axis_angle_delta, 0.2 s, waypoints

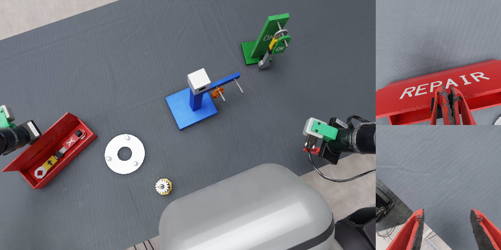R 181 -317 205, 27 26 -93, 69 -73 0, 40. L 515 407 155, 31 4 -95, 14 -99 0, 4. Camera 204 34 919, 21 -9 -97, -39 -92 0

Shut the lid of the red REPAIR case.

right position: 0.0 0.0 0.0; gripper: 4.0
left position: -3.1 -0.7 -0.7; rotation: 0.15 -0.99 0.00 3.5; gripper: 0.4
